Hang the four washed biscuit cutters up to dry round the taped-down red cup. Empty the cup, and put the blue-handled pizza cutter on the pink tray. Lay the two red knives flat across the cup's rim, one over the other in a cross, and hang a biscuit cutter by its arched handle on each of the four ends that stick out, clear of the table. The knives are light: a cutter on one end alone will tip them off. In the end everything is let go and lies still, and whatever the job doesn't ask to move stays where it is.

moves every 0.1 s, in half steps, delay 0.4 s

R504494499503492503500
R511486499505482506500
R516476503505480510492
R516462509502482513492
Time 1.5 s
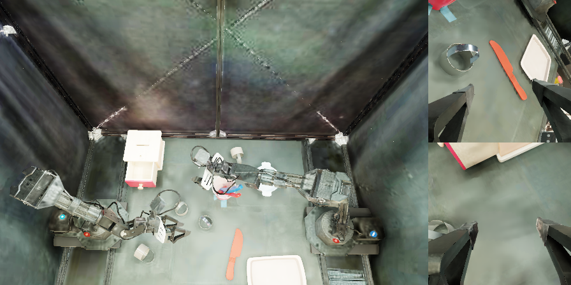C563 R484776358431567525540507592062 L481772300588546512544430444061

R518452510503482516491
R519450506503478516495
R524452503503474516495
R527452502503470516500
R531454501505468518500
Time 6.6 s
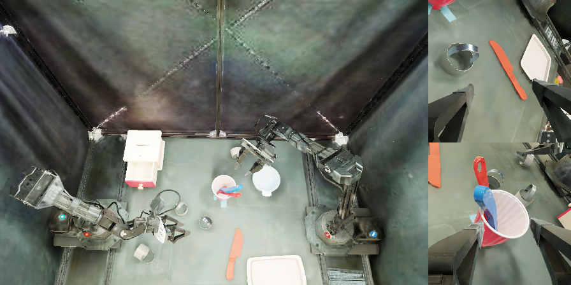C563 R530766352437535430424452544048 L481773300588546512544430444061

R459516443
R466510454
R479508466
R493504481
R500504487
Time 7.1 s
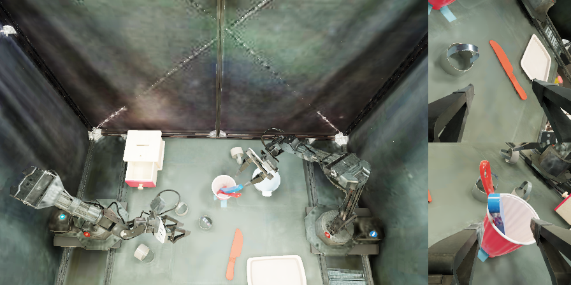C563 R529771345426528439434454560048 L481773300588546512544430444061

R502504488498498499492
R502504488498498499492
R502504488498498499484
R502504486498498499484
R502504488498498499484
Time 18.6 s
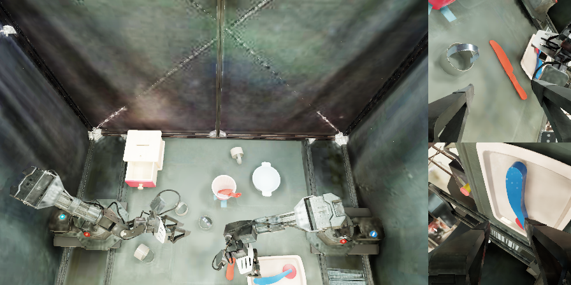C563 R547788264549571449502557582039 L481773299587547510545429445061

R511472558516522497500 L534504485477504514500
R505474564518522495500 L534502484477504514495
R502476568518522495500 L537502482476506518495
R499478563518520495500 L534500485478506516500
R492476567518522497500 L536500486480504517500
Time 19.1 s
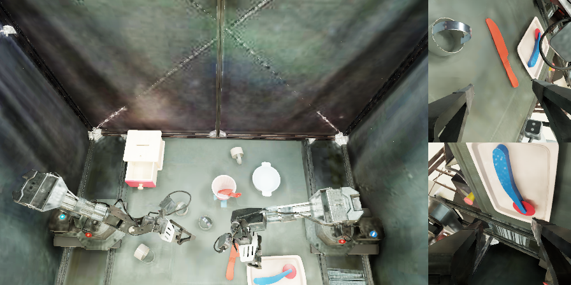C563 R548778274540577450516547587051 L486776295582557498550425457061

R487474569520524498500 L537502482479504521500
R486476565518522497500 L536500484483504520500
R485476569518522497500 L536502486487504521495
R482476572520524498500 L538502487488506524495
R482480565517522499500 L536498486489506522500
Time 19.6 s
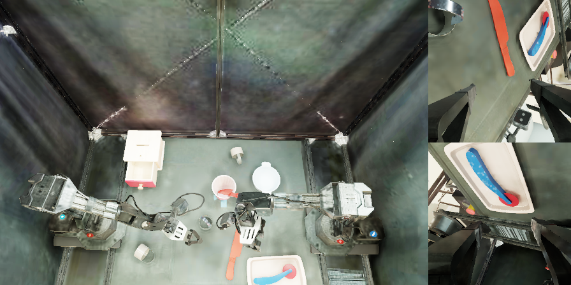C563 R547772288533583455532535588051 L491778290573566484560427468057

R477480566520522498500 L537498489490504524500
R472480569520524498500 L538498485490502526500
R473486565518520497500 L536498486493502523500
R470490568518522495500 L536498486495502524500
R467494571519524493500 L540498485498502527500
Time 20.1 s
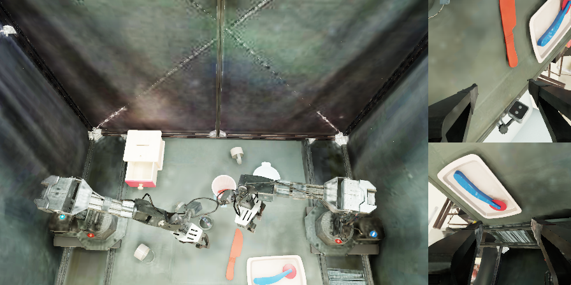C563 R543766303526588461549523584051 L497781286558577473572437472053

R470496564516522495500 L538496487499502525500
R465500565516524495500 L538496485503502524500
R458502568519526493500 L538494480505502525500
R460504561517522493500 L534492479504502520500
R453508557518522495500 L534490479507500519500
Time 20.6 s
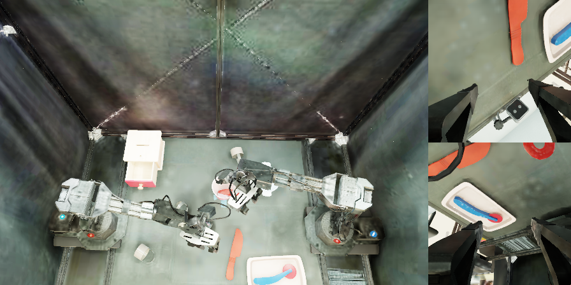C563 R538759317519593469563512577051 L503784282539587469584453473053

R445514556518524495500 L535490482510498520500
R447516550518522495500 L533490483511498518500
R467516532512512495500 L534492479515496519500
R486516517506504495500 L538492478517492518500
R494514506 L529486482513494512500
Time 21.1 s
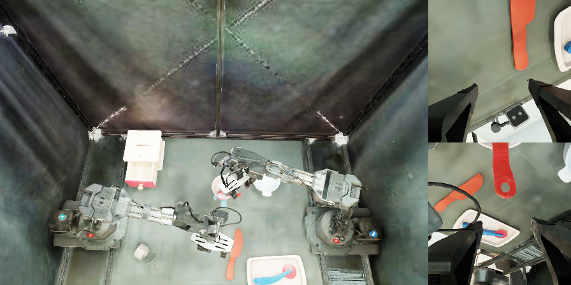C563 R529757330515596478576502564051 L510787278520594473591472471053

R496516505 L526484485512494508500
R497516503 L529482488513492506500
R497516503 L528482490515492505500
R497510501 L521480492510494501500
R497506501 L518478491508494500500
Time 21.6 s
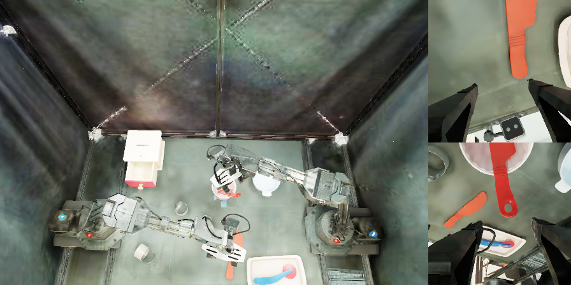C563 R524757334514598483581498559051 L516789274505599485595491471053

L519478491508492500500
L521478494508492500500
L521478492509492499500
L519476491509492499500
L513474492505494497500
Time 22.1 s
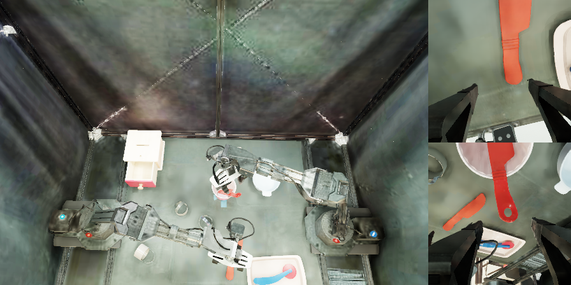C563 R524759335516597483581497559051 L519791272500600494597499475053

L508472494501496496500
L507472498500496494500
L508474500500498494500
L508472500500498494500
L506472500500498494500
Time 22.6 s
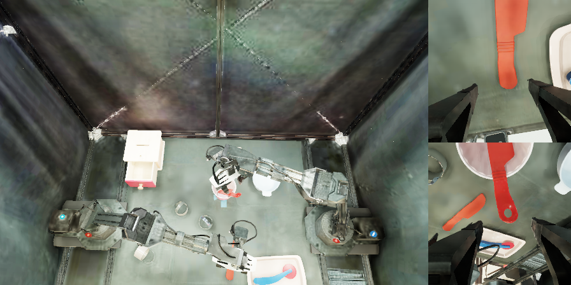C563 R524759335516597483581497559051 L521792271496600500598504478053

L507474498497498495500
L504478499
L504480499
L503484499
L502490501
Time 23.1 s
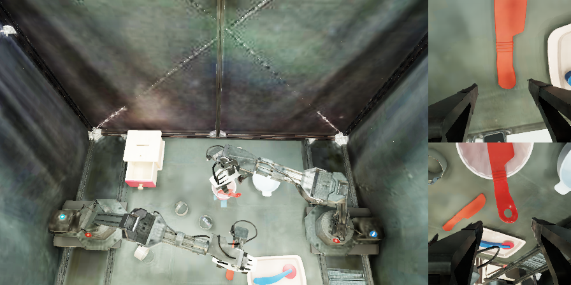C563 R524759335516597483581497559051 L522791271497600501598503479053

L500494500
hold
hold
hold
hold
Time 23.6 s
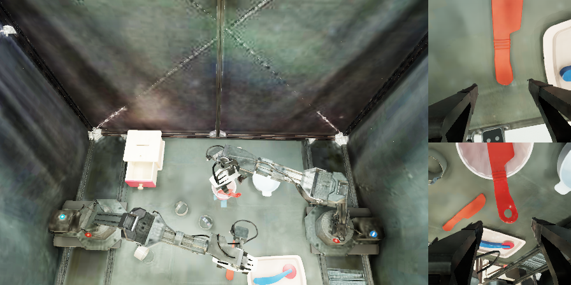C563 R524759335516597483581497559051 L522789271499600500598501479053

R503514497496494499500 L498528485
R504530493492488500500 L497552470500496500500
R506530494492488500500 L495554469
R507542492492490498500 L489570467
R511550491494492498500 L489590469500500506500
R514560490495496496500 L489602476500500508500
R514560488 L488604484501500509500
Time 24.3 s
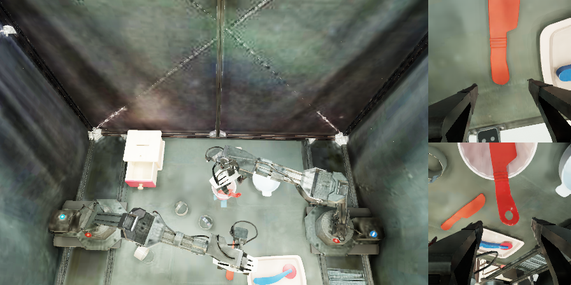C563 R524761335516597482579498562051 L523790269501600499598499482053

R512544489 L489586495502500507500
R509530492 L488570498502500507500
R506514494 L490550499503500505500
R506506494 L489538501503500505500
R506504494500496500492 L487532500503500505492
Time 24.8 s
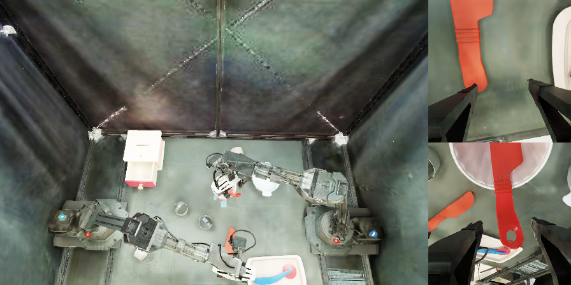C563 R525771333517596480577499564051 L523803263501600498598499482053

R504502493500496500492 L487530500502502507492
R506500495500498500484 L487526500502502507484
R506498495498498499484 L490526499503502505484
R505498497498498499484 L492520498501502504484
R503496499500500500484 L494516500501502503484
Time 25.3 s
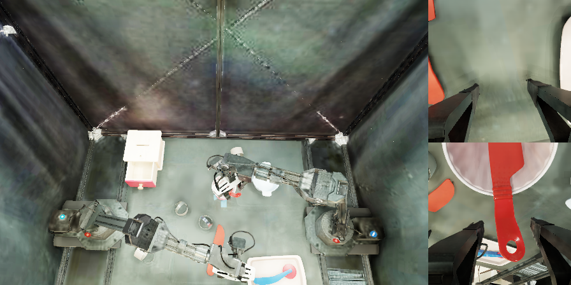C563 R526774333518596480577499564046 L523807263501600498598499483048

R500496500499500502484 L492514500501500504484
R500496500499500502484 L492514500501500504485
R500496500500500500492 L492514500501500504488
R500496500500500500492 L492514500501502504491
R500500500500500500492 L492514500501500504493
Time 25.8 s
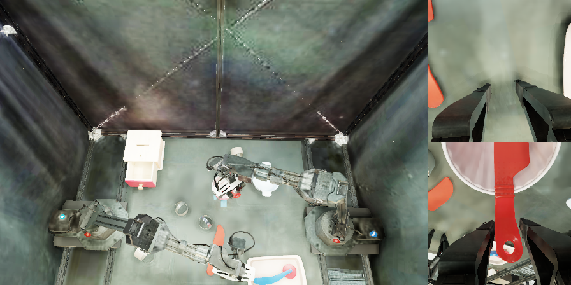C563 R526774332518596480576499565025 L523808263501600498598499483019

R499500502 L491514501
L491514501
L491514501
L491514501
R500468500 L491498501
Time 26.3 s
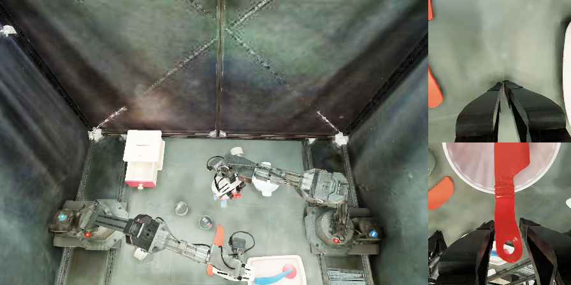C563 R526774332518596480576499565025 L523808263500600498598499483000

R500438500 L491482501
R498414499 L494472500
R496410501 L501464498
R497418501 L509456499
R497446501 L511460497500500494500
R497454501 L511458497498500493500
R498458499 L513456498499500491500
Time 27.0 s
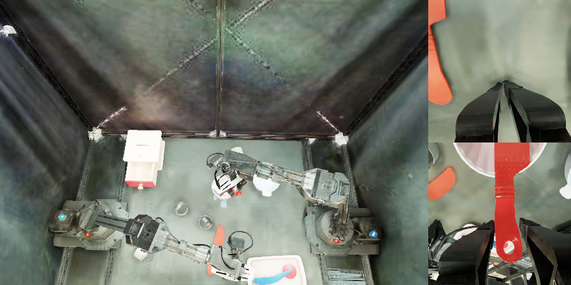C563 R526764332519596480576499565025 L520808264496600499598504483000

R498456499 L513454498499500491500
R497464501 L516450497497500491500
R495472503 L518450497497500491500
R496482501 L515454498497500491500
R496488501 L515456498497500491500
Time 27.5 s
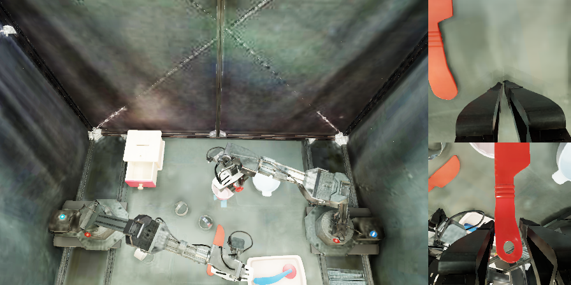C563 R526752332518596480576499565025 L519806264494600500598506482000

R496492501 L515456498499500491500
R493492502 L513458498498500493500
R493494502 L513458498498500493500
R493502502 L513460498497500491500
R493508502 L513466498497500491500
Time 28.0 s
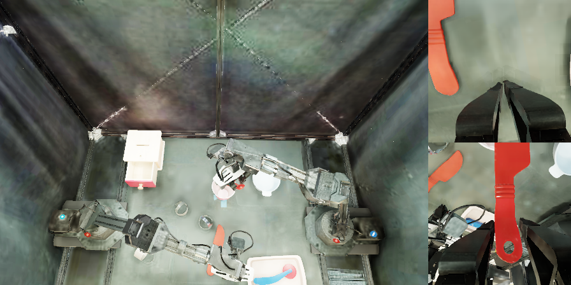C563 R527745332517596480576500565025 L520804264495600500598505482000

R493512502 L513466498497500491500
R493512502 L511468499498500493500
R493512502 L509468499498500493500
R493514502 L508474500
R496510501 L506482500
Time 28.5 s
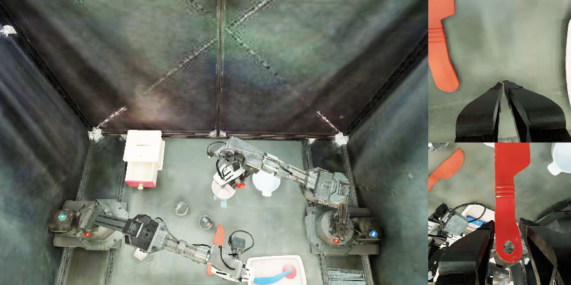C563 R527742332517597480576500565025 L520803263495600500598505482000

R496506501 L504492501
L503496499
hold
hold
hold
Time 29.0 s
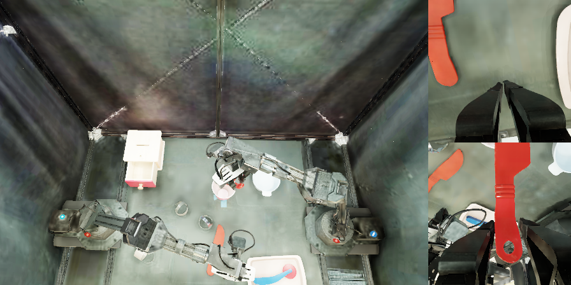C563 R526743332518596480576500565025 L521799263498600499598502482000

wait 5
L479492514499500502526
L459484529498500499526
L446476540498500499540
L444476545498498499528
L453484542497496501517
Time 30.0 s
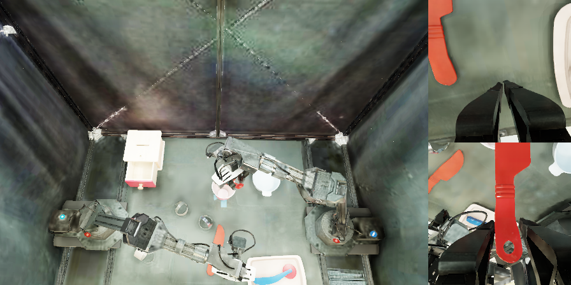C563 R526744332518596480576500565025 L521798263498600499598502482003

L460490536
L464494528
L469496524
L474498521
L479502519
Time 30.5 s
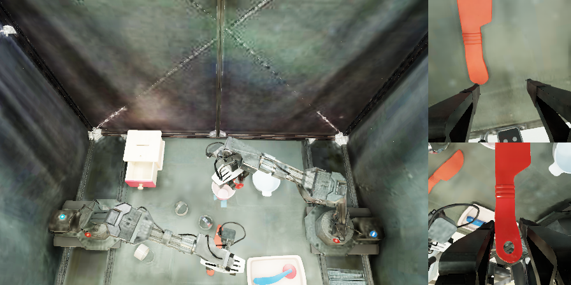C563 R526744332518596480576500565025 L511793270500600498598500481049

L480504517
L482504517
L482504517
L482504517
L486506512
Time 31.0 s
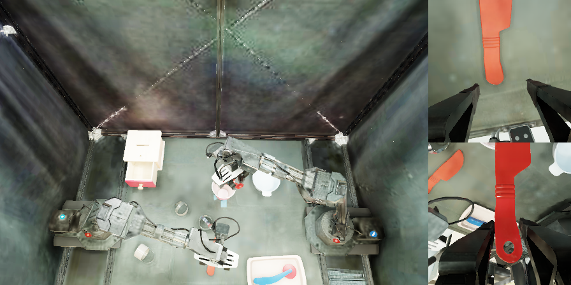C563 R526744332518596480576500565025 L506790273500600497598500481050

L491508510
L493512508
L493512508
L496512507
L496510507
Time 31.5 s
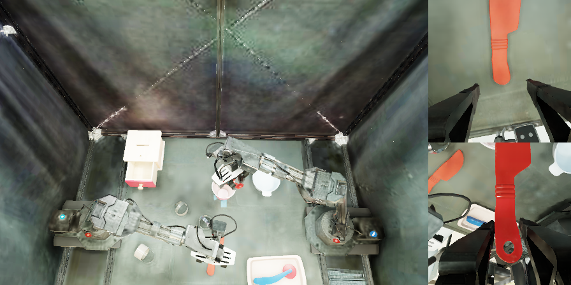C563 R526744332518596480576500565025 L504789275500600497598500481050

L496508505
L497508503
L497506501
L498506499
L498504499
hold
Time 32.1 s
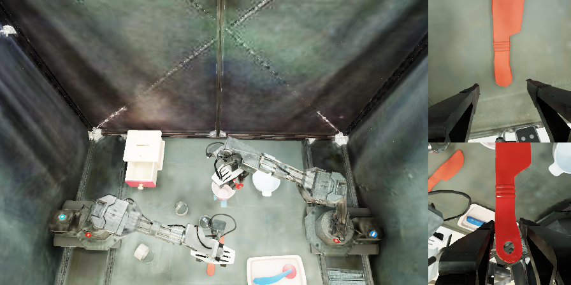C563 R526744332518596480576500565025 L503790276499600497598500482050

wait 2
L499526483
L497550463498500499500
L496544465
L495548461
L495556463
L496570472
L497572476
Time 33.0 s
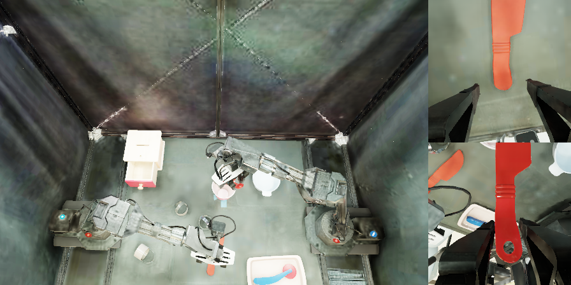C563 R526744332518596480576500565025 L503794274500600497598500482050

L497558484
L497542491
L496524492
L496514492
L494514494499498502492
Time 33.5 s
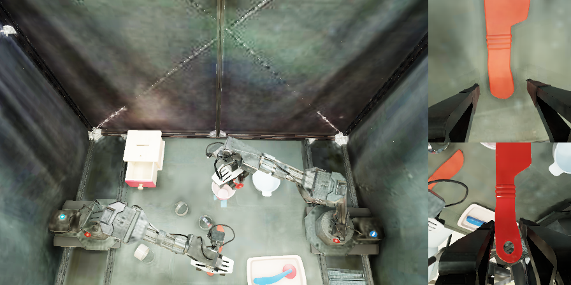C563 R526744332518596480576500565025 L503806268500600496598500482050

L494512494499500502492
L493512496499500502484
L494512494501500503484
L494512494501500503484
L495512494501500503484
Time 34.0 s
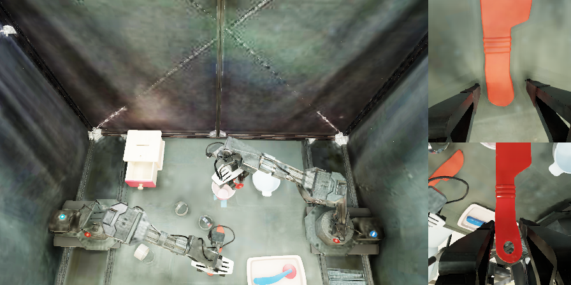C563 R526744332518596480576500565025 L504808268500600496598499482046

L495512496501500503484
L493514496501500503484
L493514496501500503492
L495512496501500503492
L495464496501500503492
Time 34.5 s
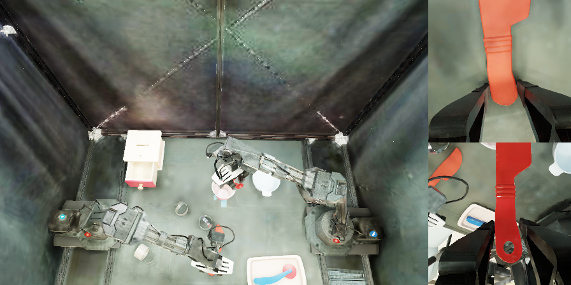C563 R526744332518596480576500565025 L503808268500600496598499482028

L495416496
L498420493
L509438492498500493490
L509466492498500493490
L508476494497500495490
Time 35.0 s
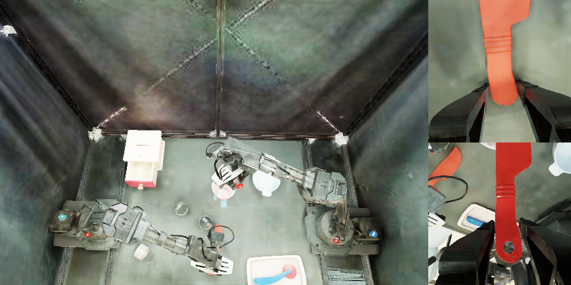C563 R526744332518596480576500565025 L502807268498600497598502482028

L509478492
L509478492497500495490
L506480494
L506488495
L503494497
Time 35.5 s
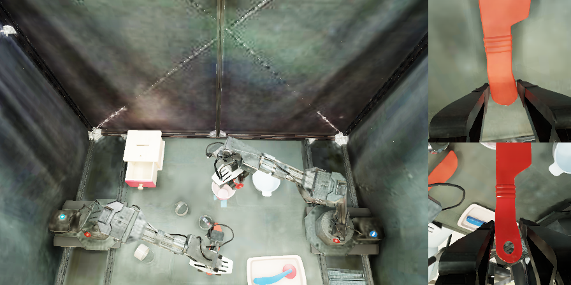C563 R526744332518596480576500565025 L502801268497600497598502482028

hold
hold
hold
R496506499511504505490 L491470503501502498490
R490512497520508510490 L483442507501504498490
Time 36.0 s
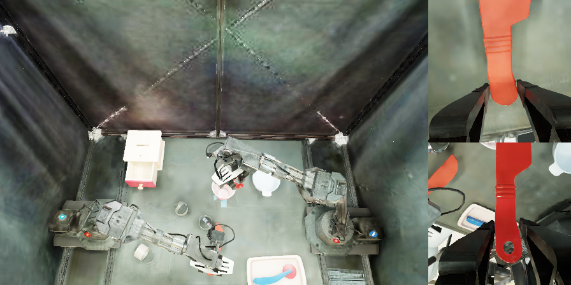C563 R526744332518596480576500565025 L503798267499600496598500482028

R490508493524508516490 L474428509500508500490
R493504489526508519490 L456440520501512503490
R495508494528508517490 L444448526503516503490
R495514496528508517490 L434454530503516503490
R499506497519506512490 L454474521503512503490
R498506499519506514490 L452480525503514503490
R497510501521508515490 L442482532503518505490
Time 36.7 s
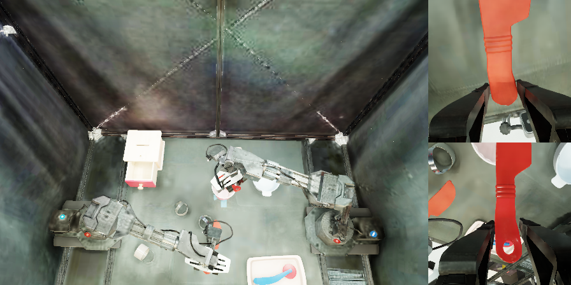C563 R523748331510599492580496560025 L498785269501600495598498478028

R496514499524508516490 L433472540503520503490
R497506497519504512490 L449484534503512505490
R497508497521504513490 L454490546503512505490
R497512501523508513490 L452490558503516505490
R496514501526508517490 L449484570503518505490
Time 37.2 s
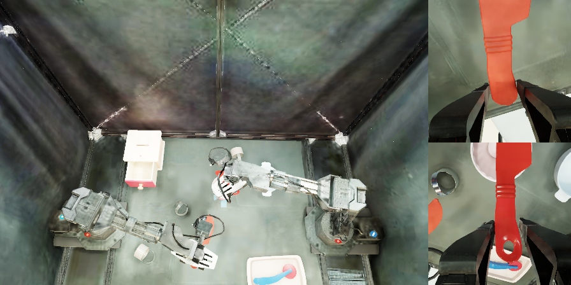C563 R522752331501600508584495554025 L487775273501600496594497467028

R499508497519504512490 L463494551503510505490
R498508499519504512490 L466498554503510505490
R499510504521506513490 L463500564503516505490
R497514503524506516490 L461496578505518506490
R497510501519504512490 L470502564504510508490
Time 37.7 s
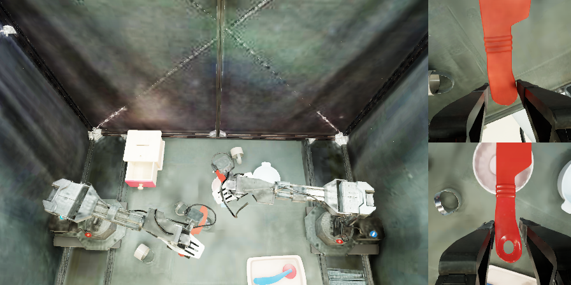C563 R521756330494597523587494549025 L478768283502600496590497456028

R497508501521504513490 L470500562502512507490
R497512503523506513490 L465498566502516507490
R496514501527506515490 L461496578503516505490
R496510499521502513490 L468502561502510507490
R499510502521502513490 L472504562502512507490
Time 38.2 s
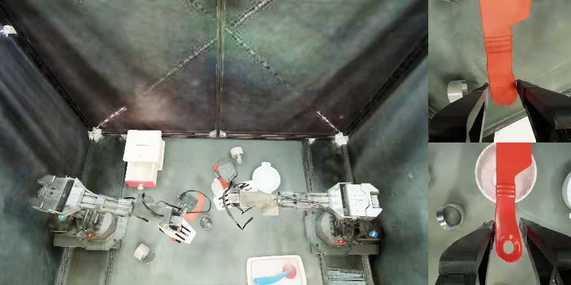C563 R520761330487592536590495544025 L471763294502600497584497447028

R498512506523504513490 L470504568502516507490
R498514506525506514490 L469502578502516507490
R497510501520502510490 L474506563501510509490
R497512501518502508490 L483512553501508509490
R499512502517502505490 L489514547500510508490
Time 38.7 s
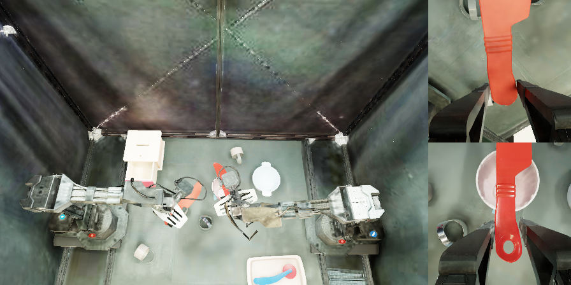C563 R519765330481583552593497537025 L465759309502600497576496435028

R499516502516502503490 L492516546500510506490
R499516502514502502490 L495514542500508506490
R499514504512502502490 L497514535500506506490
R501514503510500501490 L500512527498504506490
R501512503508500500490 L500514525498504506490
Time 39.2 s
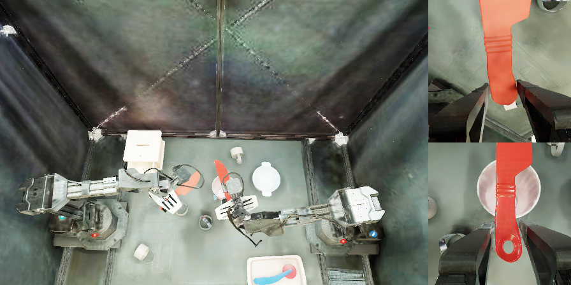C563 R519767329477575562594501534025 L461757320501600498571498429028

R501512503508500500490 L503514524498504506490
R501512503508500500490 L503514524500504506490
R501510503508500500490 L503516524500504506490
R500508500506498500490 L502518520498502506490
R500508500505498497490 L502518513
